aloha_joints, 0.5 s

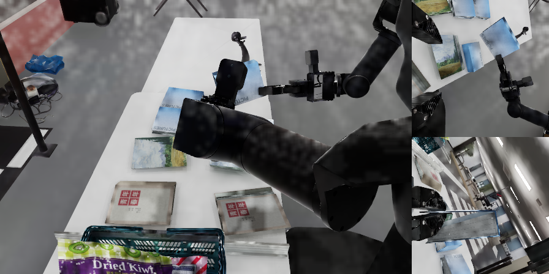R joints 41 -44 20 -89 -71 -57 24, 279 -380 170, 99 16 -1, 14 -90 -42, 2. L joints 100 136 84 -96 46 6 -57, 377 -11 280, -33 -73 -60, -91 41 1, 81. Camera 443 616 764, 2 -78 -63, -100 -3 0
[1.744, 2.369, 1.466, -1.678, 0.796, 0.102, -0.991, 0.81, 0.719, -0.775, 0.357, -1.556, -1.245, -0.995, 0.424, 0.02]

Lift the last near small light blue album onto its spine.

[1.744, 2.369, 1.466, -1.678, 0.796, 0.102, -0.991, 0.82, 0.471, -0.729, 0.432, -1.293, -1.066, -0.990, 0.832, 0.00]
